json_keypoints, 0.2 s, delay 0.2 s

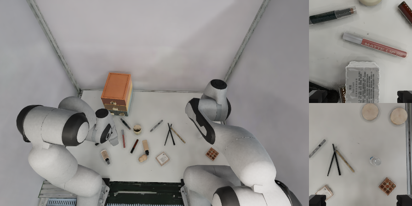R 335 -313 328, 3 2 -100, -2 -100 -2, 78. L 318 231 89, 0 0 -100, -88 -48 0, 78. Camera -165 -30 1181, 56 -2 -83, 0 -100 2
{"right": {"points": [331.5, -314.5, 447.8, 335.8, -263.8, 328.6, 333.5, -361.5, 327.1]}, "left": {"points": [317.2, 231.4, 208.6, 274.9, 207.4, 88.5, 360.7, 254.9, 88.8]}}

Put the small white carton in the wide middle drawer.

{"left": {"points": [318.1, 231.8, 205.2, 275.4, 208.2, 85.1, 361.4, 255.2, 85.3]}}
